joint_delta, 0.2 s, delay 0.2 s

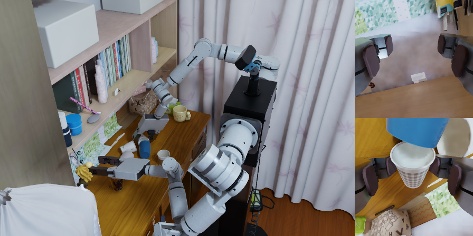R joints 9 103 105 58 -64 28 -67, 676 -205 29, 47 -12 -87, 68 68 28, 66. L joints 56 72 139 107 30 -69 -47, 697 252 201, 98 8 -15, -4 96 27, 101. Torso joints 290. Base. Camera -194 1272 1369, 32 -76 -56, -92 -39 0

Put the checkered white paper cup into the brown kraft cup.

R532485524521504516479499 L500500500500500500500499 B500500500
